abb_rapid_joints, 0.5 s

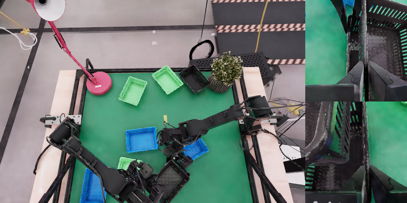R joints 11 110 63 -10 -32 -18, -168 -45 51, -61 36 -71, 69 69 -24, 5. L joints -38 122 104 -49 -34 -82, -236 20 133, 24 -59 -77, -67 -68 31, 6. Camera -265 2 1005, 40 3 -92, 0 -100 -3
T_ROB_R: MoveAbsJ [10.7,109.5,63.3,-10.1,-32.0,-18.3], vmax, fine, tool0;
T_ROB_R: g_MoveTo 5.1;
T_ROB_L: MoveAbsJ [-38.3,122.4,103.5,-49.2,-33.6,-82.4], vmax, fine, tool0;
T_ROB_L: g_MoveTo 5.6;

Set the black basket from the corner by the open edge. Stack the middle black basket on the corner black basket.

T_ROB_R: MoveAbsJ [10.5,109.0,62.9,-10.4,-32.2,-18.5], vmax, fine, tool0;
T_ROB_R: g_MoveTo 20.1;
T_ROB_L: MoveAbsJ [-38.2,122.4,103.5,-49.1,-33.6,-82.2], vmax, fine, tool0;
T_ROB_L: g_MoveTo 0.0;
